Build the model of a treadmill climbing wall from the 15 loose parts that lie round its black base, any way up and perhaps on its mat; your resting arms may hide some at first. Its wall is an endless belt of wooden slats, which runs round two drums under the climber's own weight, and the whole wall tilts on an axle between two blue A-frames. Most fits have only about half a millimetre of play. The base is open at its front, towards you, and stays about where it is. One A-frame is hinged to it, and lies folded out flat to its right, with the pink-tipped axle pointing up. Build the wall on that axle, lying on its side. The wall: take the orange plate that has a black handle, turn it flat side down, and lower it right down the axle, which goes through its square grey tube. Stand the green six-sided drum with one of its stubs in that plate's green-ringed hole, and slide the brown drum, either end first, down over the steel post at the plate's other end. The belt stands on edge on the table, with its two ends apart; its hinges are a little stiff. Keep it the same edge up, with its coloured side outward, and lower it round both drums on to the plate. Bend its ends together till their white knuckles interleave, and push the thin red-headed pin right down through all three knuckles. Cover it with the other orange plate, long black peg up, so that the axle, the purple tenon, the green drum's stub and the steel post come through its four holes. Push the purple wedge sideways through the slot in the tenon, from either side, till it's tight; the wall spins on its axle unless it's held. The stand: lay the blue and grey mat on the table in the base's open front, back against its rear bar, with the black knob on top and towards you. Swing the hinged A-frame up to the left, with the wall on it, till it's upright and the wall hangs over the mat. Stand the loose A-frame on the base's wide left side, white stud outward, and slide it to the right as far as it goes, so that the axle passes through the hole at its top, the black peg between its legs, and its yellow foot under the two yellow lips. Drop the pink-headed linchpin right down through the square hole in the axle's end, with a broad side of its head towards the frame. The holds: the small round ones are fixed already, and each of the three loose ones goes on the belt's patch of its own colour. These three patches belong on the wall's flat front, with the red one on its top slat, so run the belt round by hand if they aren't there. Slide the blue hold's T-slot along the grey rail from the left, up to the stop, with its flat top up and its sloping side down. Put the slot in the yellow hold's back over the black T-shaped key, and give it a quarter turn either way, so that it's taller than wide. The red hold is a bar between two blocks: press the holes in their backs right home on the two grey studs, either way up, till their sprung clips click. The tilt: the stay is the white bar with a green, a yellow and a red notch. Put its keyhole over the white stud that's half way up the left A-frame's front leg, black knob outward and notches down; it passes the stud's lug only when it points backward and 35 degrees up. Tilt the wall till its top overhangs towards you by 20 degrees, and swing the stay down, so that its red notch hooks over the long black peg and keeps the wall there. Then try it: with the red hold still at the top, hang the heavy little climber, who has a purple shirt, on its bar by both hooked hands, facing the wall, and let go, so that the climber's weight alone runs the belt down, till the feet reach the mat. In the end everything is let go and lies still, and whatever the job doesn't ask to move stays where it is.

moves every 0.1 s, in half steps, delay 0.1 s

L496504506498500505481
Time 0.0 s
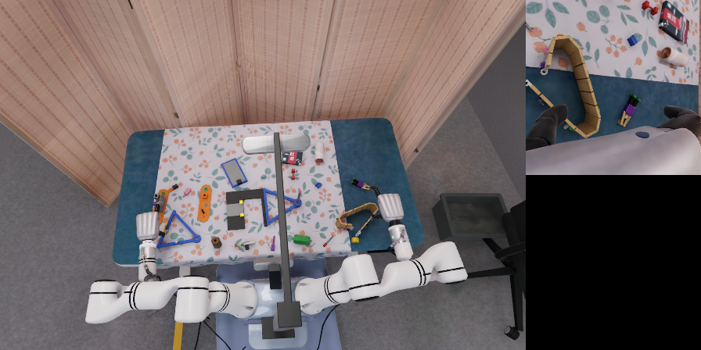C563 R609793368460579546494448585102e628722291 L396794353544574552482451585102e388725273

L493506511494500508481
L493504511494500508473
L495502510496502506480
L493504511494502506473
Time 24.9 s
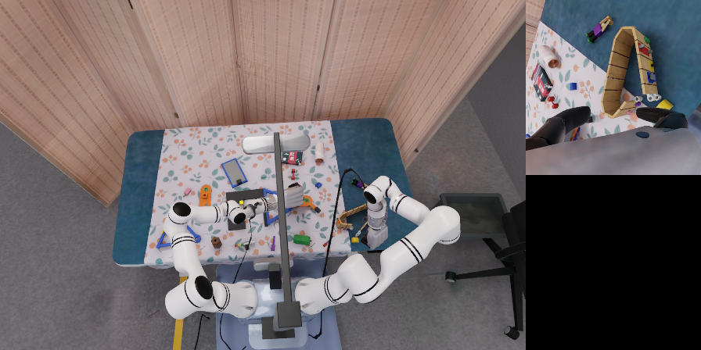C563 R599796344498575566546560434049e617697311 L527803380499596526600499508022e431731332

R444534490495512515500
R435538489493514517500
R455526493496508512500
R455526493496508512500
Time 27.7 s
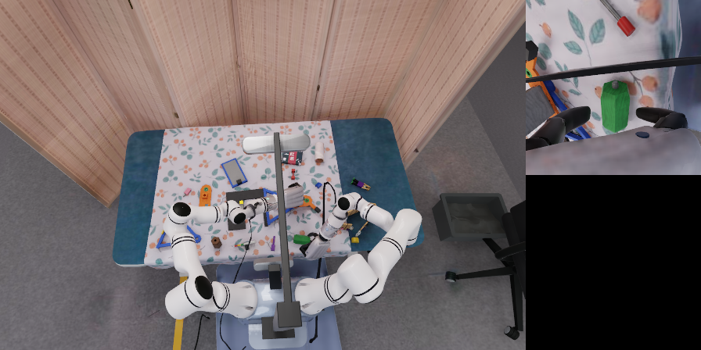C563 R545827336482584552486550415049e610737322 L527803380499596526600499508022e431731332

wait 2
R498518511
R493534522
R492536520
R491532516
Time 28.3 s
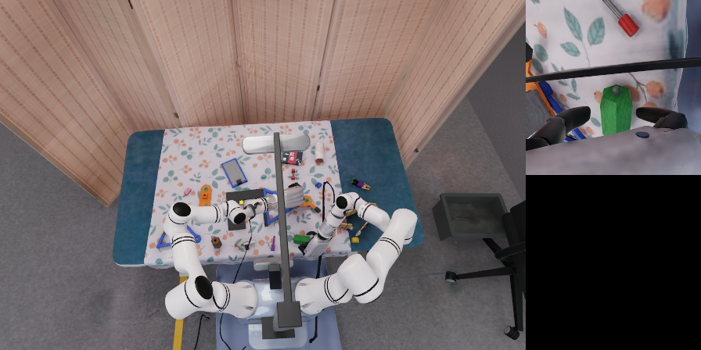C563 R544831339482583552486550415049e607739323 L527803380499596526600499508022e431731332

R494520508498500501493
R499508503498500501493
R500502500500500500460
R497498499500498500461
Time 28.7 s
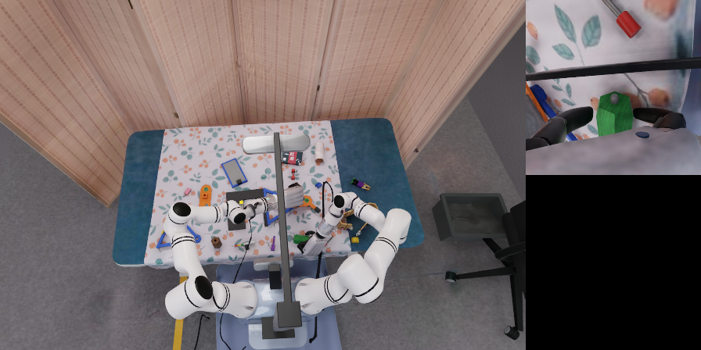C563 R543835341482584552486550415039e605742324 L527803380499596526600499508022e431731332

R497498499500498500470
R500500500500500500470
R500500500500500500470
R500482500
R500464500
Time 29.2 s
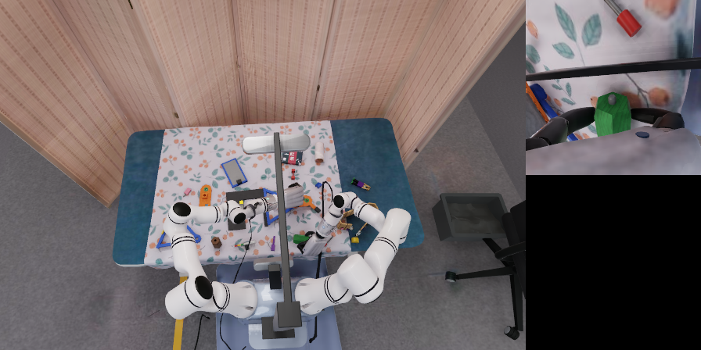C563 R543834341482584552486550414035e605741324 L527803380499596526600499508022e431731332

R501456502
R501456502
R500474500
R498490501
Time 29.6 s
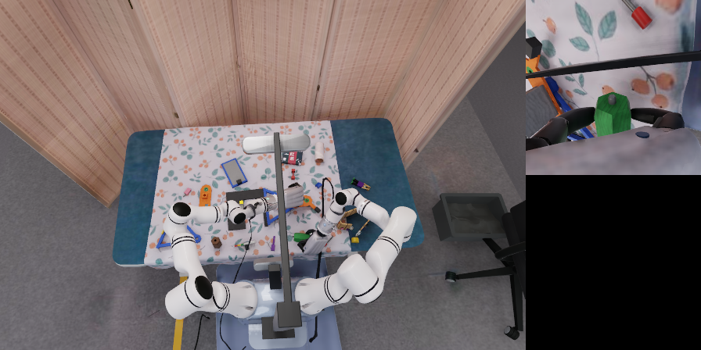C563 R543827341482584552486550414035e607738324 L527803380499596526600499508022e431731332

hold
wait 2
R515494514508492497490 L478490485494496496510
R531490523514486493490 L453480470488492489510
R537490525516484490490 L442480470485488488506
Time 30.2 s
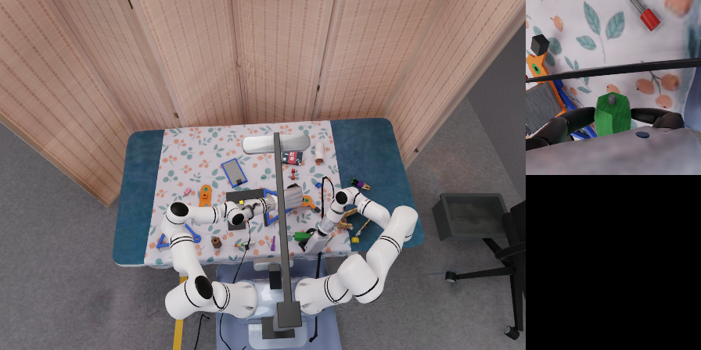C563 R545825342481582554490553416035e607736324 L524801377501597523599496509027e428729331

R535486528517482490490 L439476477490486489518e444474475
R539482533519480489490 L438472480492484490518
R533484528516484490490 L445478490494486494510
R528486526514486491490 L443484495495484493505
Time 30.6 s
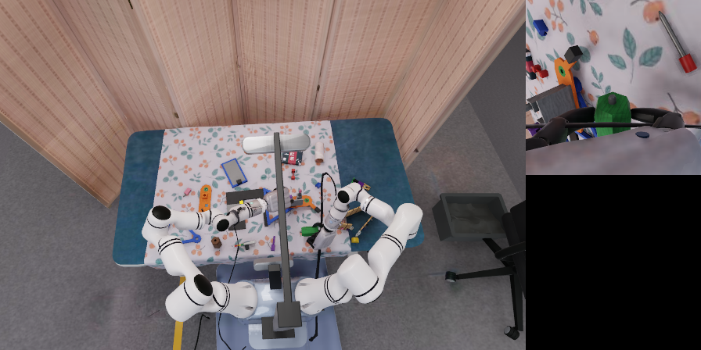C563 R552822348480577561504563422035e609731325 L513796372507598516598490519042e417725326

R527484529516482490490 L433486496499482492500
R530482532516482490490 L425488497500480494500
R519488519511490494490 L453492500499486498500
R520486520511490494490 L454500502499486498500
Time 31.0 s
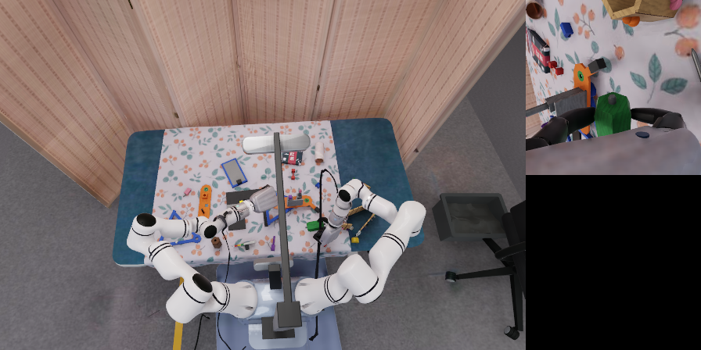C563 R558820353477572566517570430035e610726325 L500793371510598516594486531043e408723319

R523482528514486493490 L438502499501484497500
R530480536516484490490 L422506500502480499500
R516486520509490495490 L453502500503488501500
R516486522511490494490 L455504499501488502500
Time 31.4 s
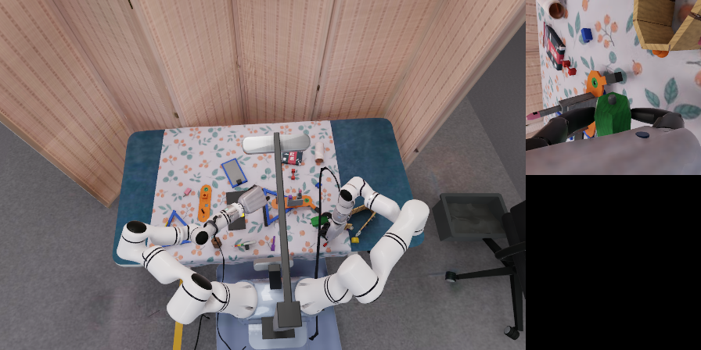C563 R562816358474567570526574439035e611723325 L489793371509598518590485541043e402722313

R520482527514486493490 L440508498501484502500
R525478536517484490490 L423514500501480504500
R514486522511490494490 L453508498501488504500
R512488523511490494490 L456510496501488504500
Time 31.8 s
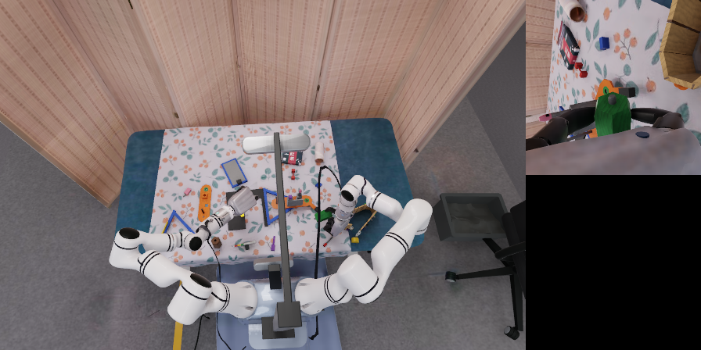C563 R566813363471562573536578448035e611719324 L477795371505598520586486550043e398722307

R517484530514486493490 L440512494501484504500
R521482535516484490490 L425518493500482506500
R512488521509490495490 L454510495501490504500
R510490522511488494490 L457512492501488504500
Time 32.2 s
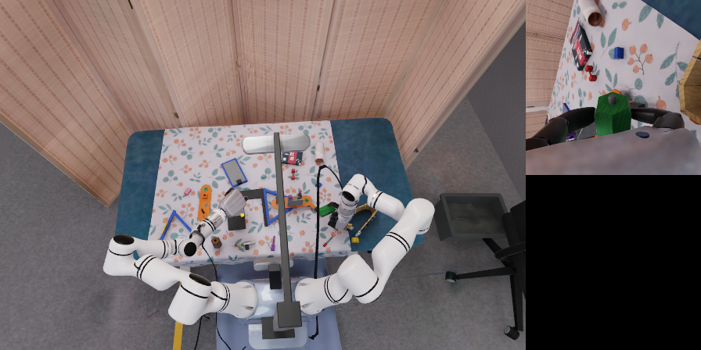C563 R570810369468557576544580459035e612717324 L466797370500598521581488558043e395722302

R515488529514486491490 L441518489500484506500
R518486532516484490490 L431524484498482507500
R509490520511490494490 L456514490500490506500
R507492521511490494490 L457514488500490506500
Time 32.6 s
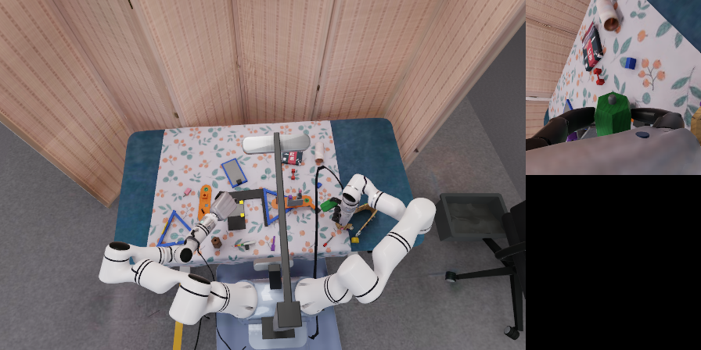C563 R572808374463552577552580471035e612715324 L455801368493598521575491565044e393722297

R511492526512486492490 L445518483500486506500
R513490531516484490490 L433526479498484507500
R509496518511490494490 L457516488500490506500e497500491
R505498515509488495490 L457518486500490506500e497502492
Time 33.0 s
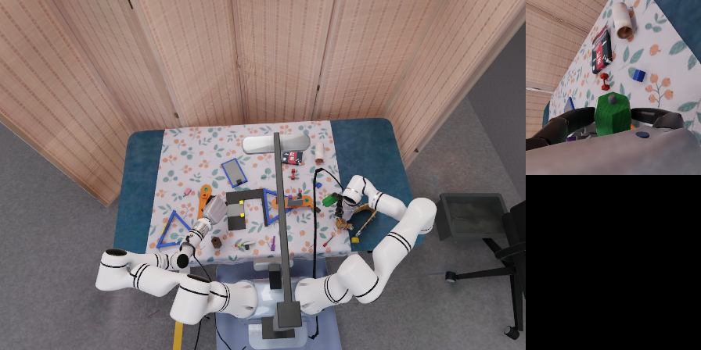C563 R574806379459547578558579483035e612715323 L445804365487597520569494572044e391723293

R506498521512486492490 L447524483498488507500
R508496529516484490490 L436532476497484510500
R503498516511490494490 L462520484498490507500
R502502518513486493490 L489510493
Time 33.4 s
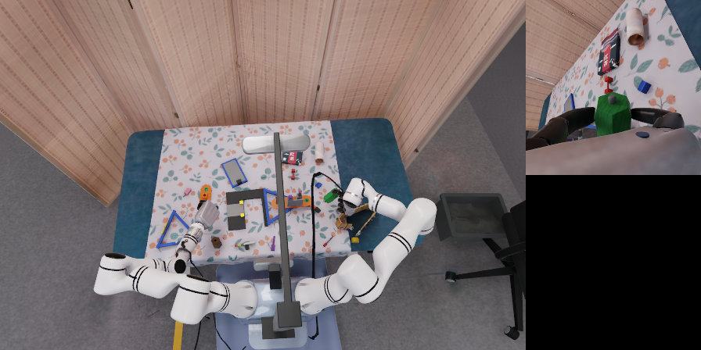C563 R575805384454543578564577496035e613715323 L435809362480596518563499577044e391724290

R500504530519478489490
R499508532522474486490
R493510528522474486490
R489514523522474486490
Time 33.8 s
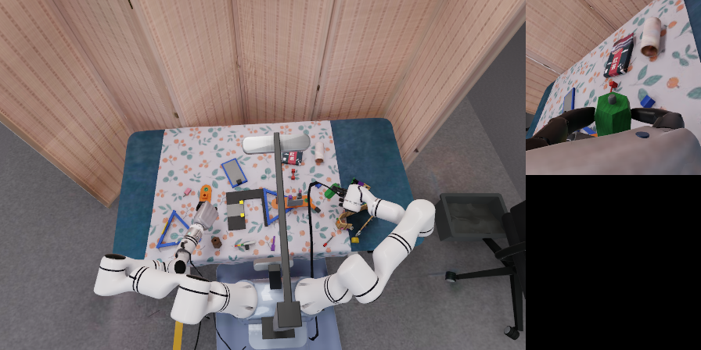C563 R575805390446536576569570517035e613718322 L434809361480596517563499578044e391725290

R486516520522474486490
R482520515522474486490
R479522512522474486490
R474522505521474486490
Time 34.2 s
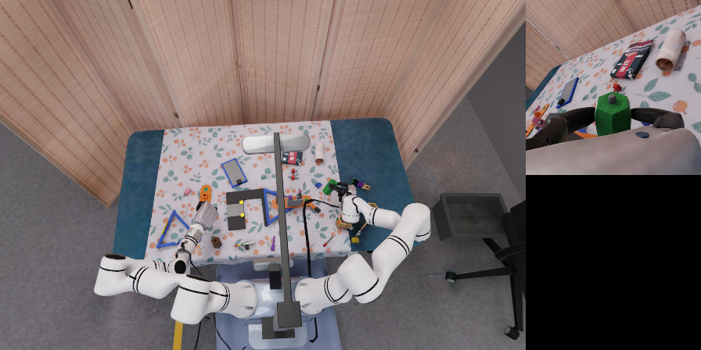C563 R573808395435530570571557541035e613725321 L434809361480596517563499578044e391725290

R473522501522474486490
R470520498522476486490
R466522493521476486490
R465516491522474486490
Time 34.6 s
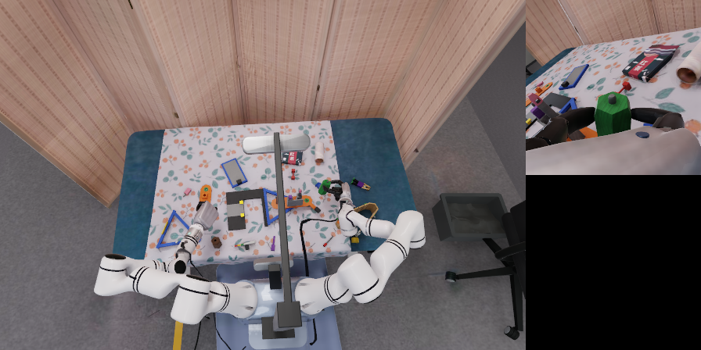C563 R567811396426526562566541563035e613735318 L434809361480596517563499578044e391725290

R464516487522474486490
R458514479522474484490
R455510476522476484490
R460506476519480487490
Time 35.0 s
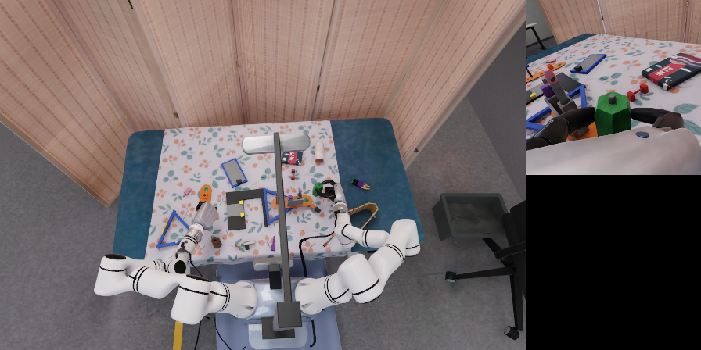C563 R558813394418525551556521580035e612744315 L434809361480596517563499578044e391725290

R467504478516482490490
R474502482512486492490
R485502486508490493490
R488506489507494495490
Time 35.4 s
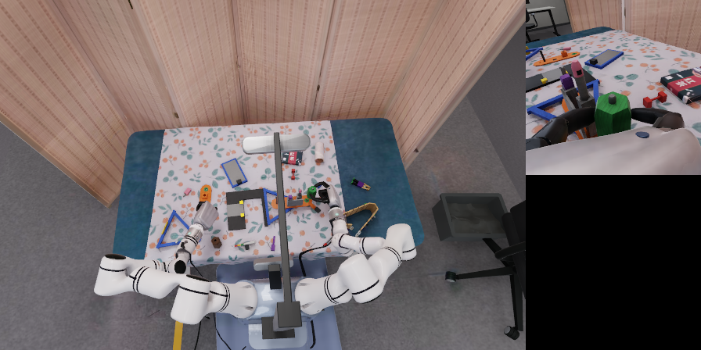C563 R552813390414526544547509588035e610749312 L434809361480596517563499578044e391725290

R491510493505496496490
R490512491505494496490
R491510493505494496490
R493512492505496496490
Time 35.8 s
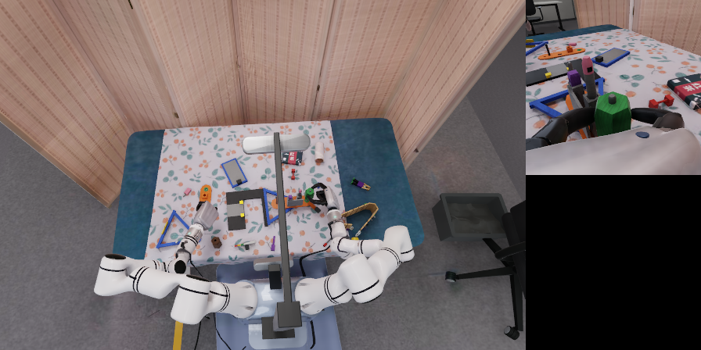C563 R549814389413526541543504590035e609751312 L434809361480596517563499578044e391725290

R491510493506496498490
R495508493
R499504496
hold
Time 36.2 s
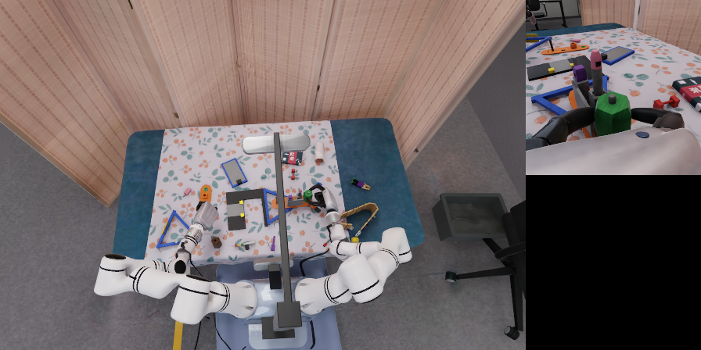C563 R548816387412526540541501591035e608753311 L434809361480596517563499578044e391725290

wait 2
R502506499497500499490
R503510501494500500490
R501510502
R499506503
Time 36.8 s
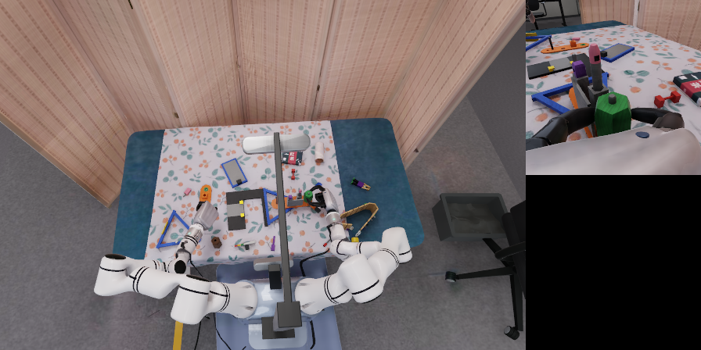C563 R548817387412527539542503591035e608753311 L434809361480596517563499578044e391725290

R498506501
R497508499
R497508499
R499510498
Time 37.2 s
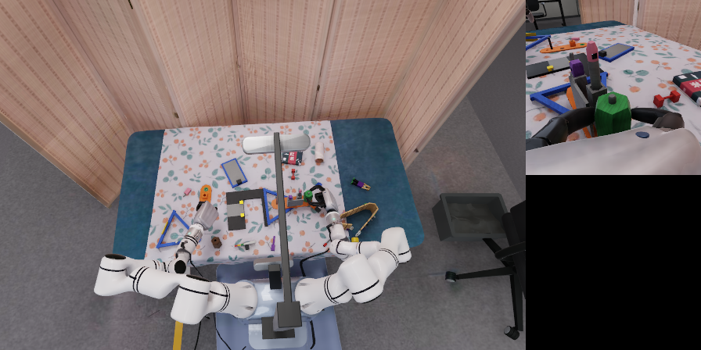C563 R548818388412527540542503591035e608753311 L434809361480596517563499578044e391725290

R499512498
R499514496
R500500500500500500490
hold
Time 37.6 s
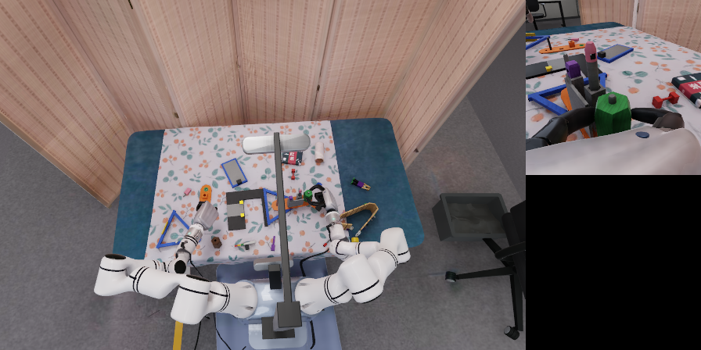C563 R548818388412526540542502591035e607754311 L434809361480596517563499578044e391725290

hold
hold
hold
R500504500500496500490
R501506502498492501490
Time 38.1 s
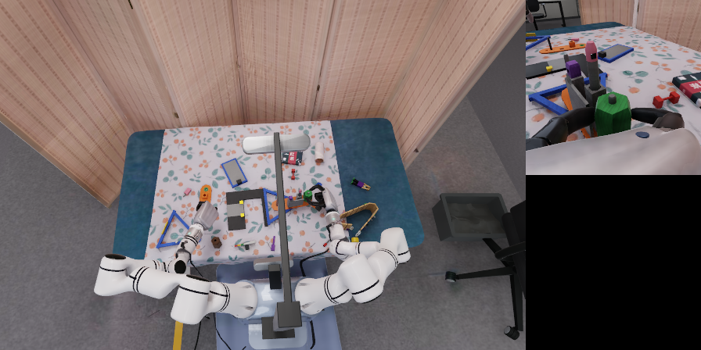C563 R548818388412526539541502591035e607754311 L434809361480596517563499578044e391725290

R501508502497490499490
R501506502499490498490
R501506502499490498490
R501506502497490499490
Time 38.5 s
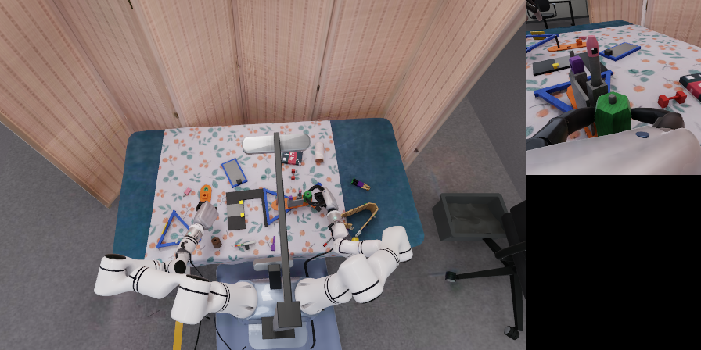C563 R548820388410527533536504593035e608752312 L434809361480596517563499578044e391725290

R501504502497494499490
hold
hold
hold
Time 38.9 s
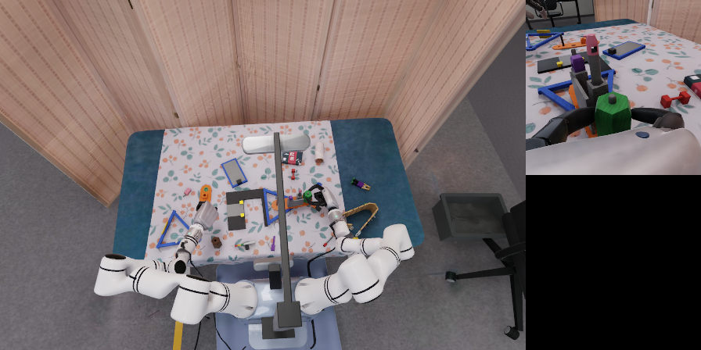C563 R548820388409527530532504594035e609750313 L434809361480596517563499578044e391725290

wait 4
L500500500500486494508
L500500500499470490508
R502502499500500500514 L501500504495464485509
R502502499500500500507 L499502509494464483507
R502502499500500500520 L495500523495466480505
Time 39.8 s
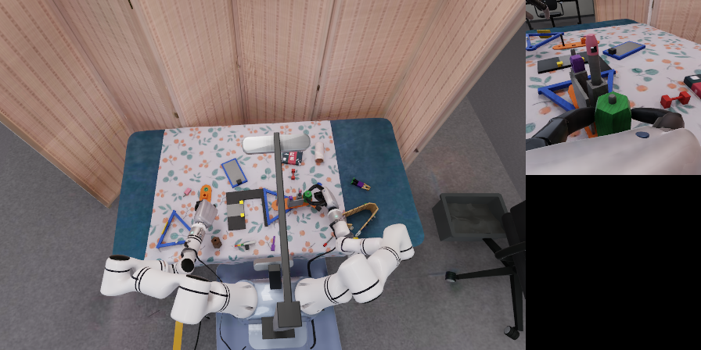C563 R548820389409527530532504595036e609750313 L433809362483598512546497589051e392731291

R503500497500500500516 L495500534494468479500
R514494493500500500509 L491498546494472477500
R526488491 L489500553493474475500
R542484487 L487498552493478475500
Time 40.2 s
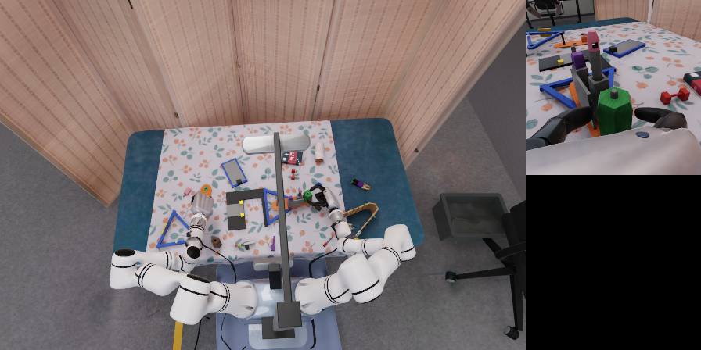C563 R550820388409528530532504594046e610749312 L432810370498600505524496597052e394733296

R550482484 L488496549492480471500
R533488490 L492498520493486469500
R509496497 L498500494494490466500
R495496498 L501506461494494464500
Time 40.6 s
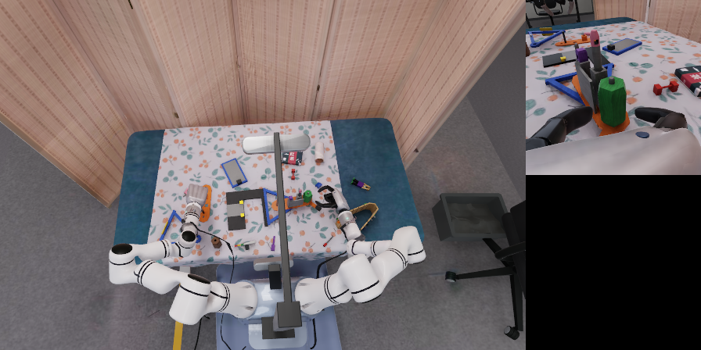C563 R558818385409528530533504594046e615745309 L430809376520598501511497599052e394729296

R496496499 L502506446494498466500
R496496499 L508510433495500468500
R496496499 L511510430495500468500
R498496501 L507506453497500480500
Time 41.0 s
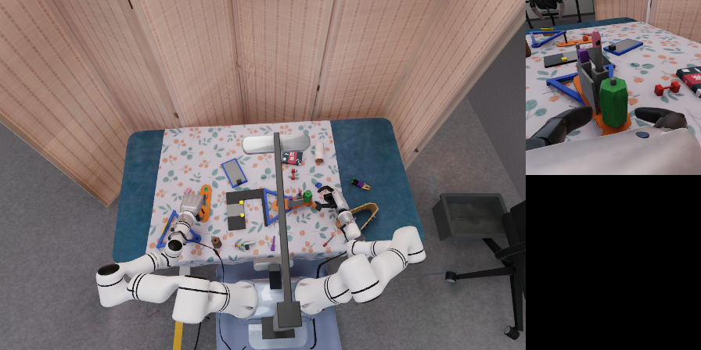C563 R558818385409528530532504595046e615745309 L432811365545589498507498600052e390729281

L507508453496500478500
L513510442497500467500
L503512454497500480500
L505514456498500482500e531538419
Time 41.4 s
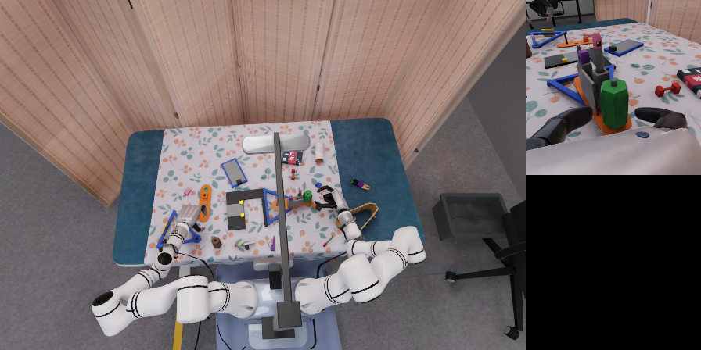C563 R558818385409528530532504595046e615745309 L433813355561579496506500600052e392734262

L515514446497500469500e569580384
L508528433495500468500
L511520447497498467500
L511514464498498475500e564554465
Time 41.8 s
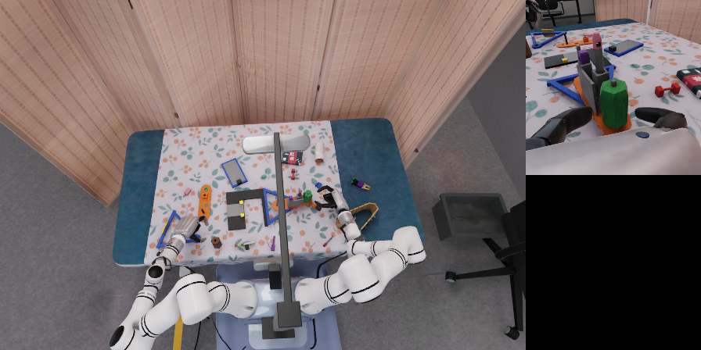C563 R558818385409528530532504595046e615745309 L435817345575566495506500600052e404747244

L508516482498500482500e543540489
L504522488500502487500
L504522492500502489500
L506516494500500489500
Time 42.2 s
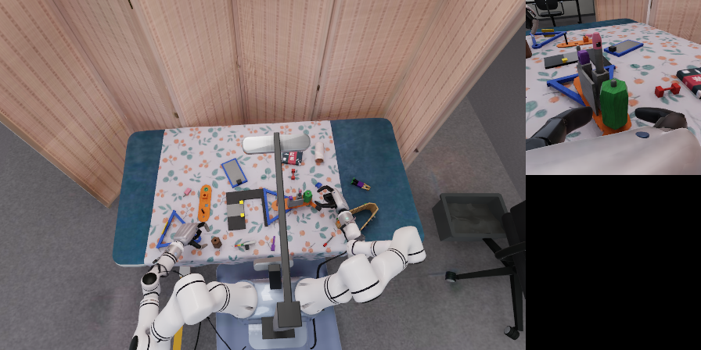C563 R558818385409528530532504595046e615745309 L436821341582557494506501600052e413756241

L505512496500500494500
L505510496500502494500
L503512497500502494500
L503512497500502494500
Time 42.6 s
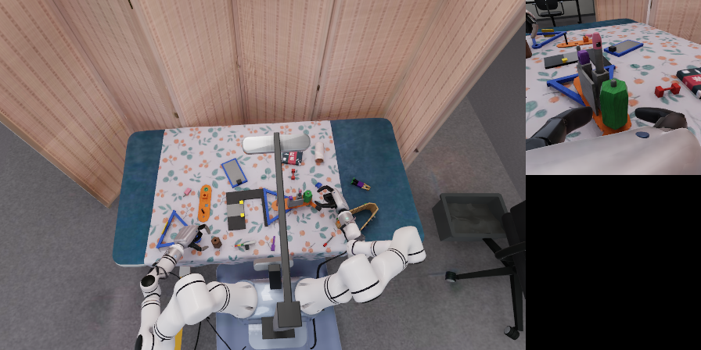C563 R558817385409528530532504595046e615745309 L436824339585552494507501600052e415759242

L506508498
L504504501
hold
hold
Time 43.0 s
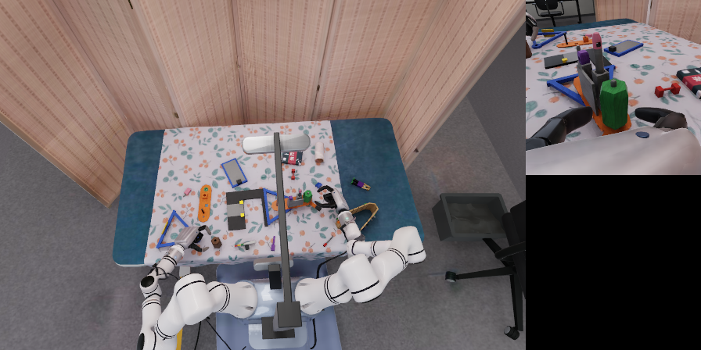C563 R558817385409528530532504595046e615745309 L437826339586551493507501600052e416761243

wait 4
L516508498
L535518496
L540522494
L534522494
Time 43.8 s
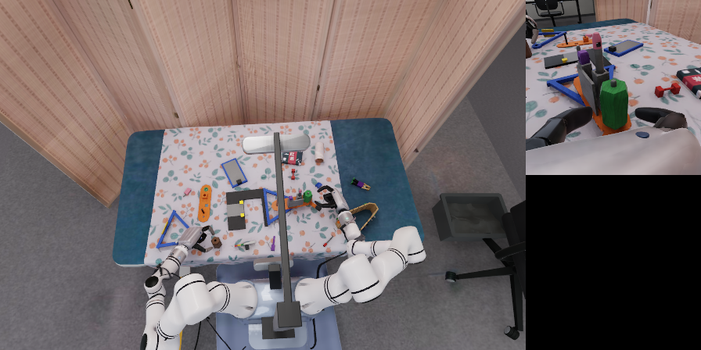C563 R558817385409528530532504595046e615745309 L441828339586550493508500600052e418762243

L520514497499498498484
L512508498499498498484
L503504497500500500460
L501504497500500500462e491494499
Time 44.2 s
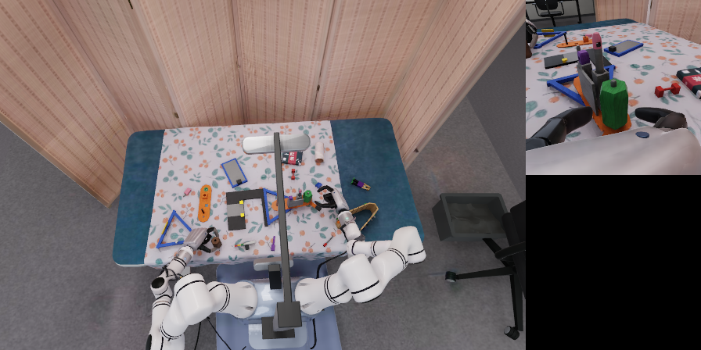C563 R558817385409528530532504595046e615745309 L445830339586550494507500600039e421764242

L499502498498500501469e489494500
L499502498497500499469
L499504496499500503469
L497486497
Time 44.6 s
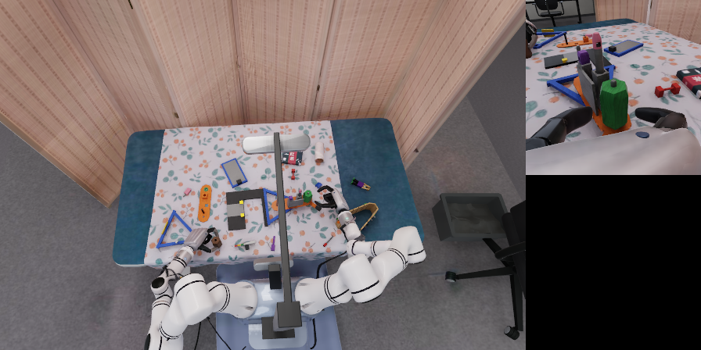C563 R558817385409528530532504595046e615745309 L445830339587550494507500600036e420763242

L497468499
L497458499
L499460496
L499478496
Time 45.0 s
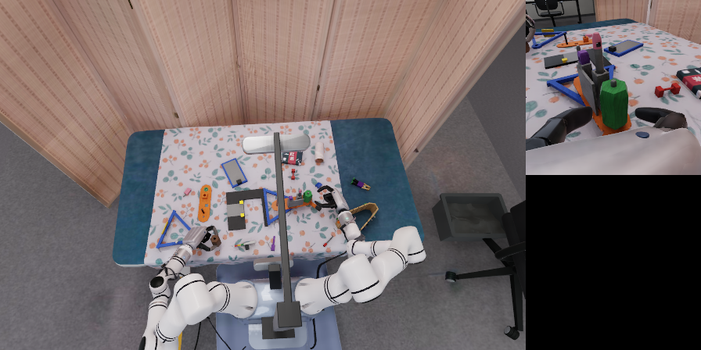C563 R558817385409528530532504595046e615745309 L445823339586550494507500600036e417760240

L499494498
hold
hold
hold
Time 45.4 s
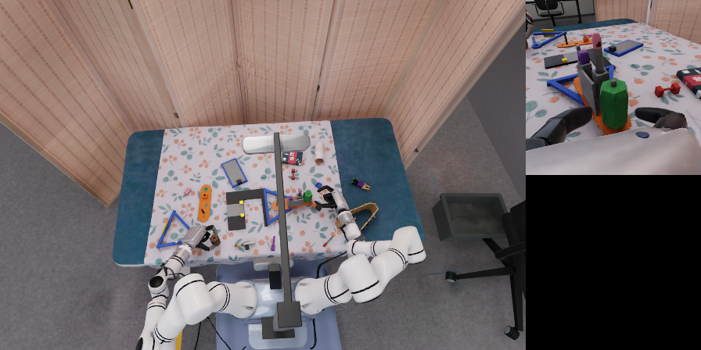C563 R558817385409528530532504595046e615745309 L445822338586550494507500600036e416758240

L524490515499504498490
L547482530499506498490
L558478539503508501490
L556482537501508502490
L556482539501508502490
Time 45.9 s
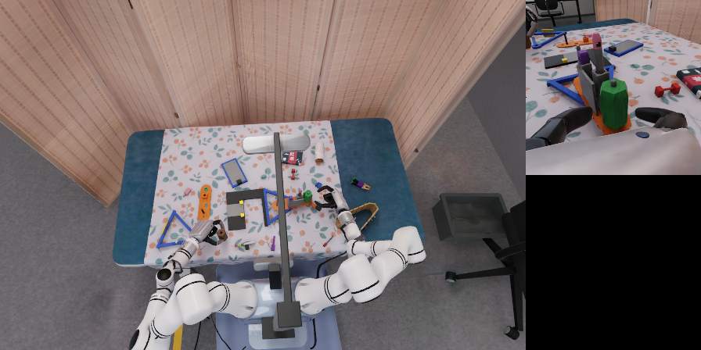C563 R558817385409528530532504595046e615745309 L454818344587549491510501599036e410757245

L556480537503508503490
L556480537503508501490
L556480539501508502490
L556480539501508502490
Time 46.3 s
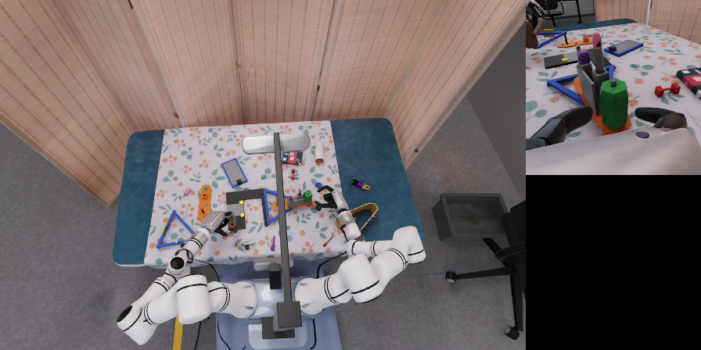C563 R558817385409528530532504595046e615745309 L466814352586549487515501599036e401752260

L556478537501508502490
L556478539500506500490
L558478539500506500490
L558478537500508500490
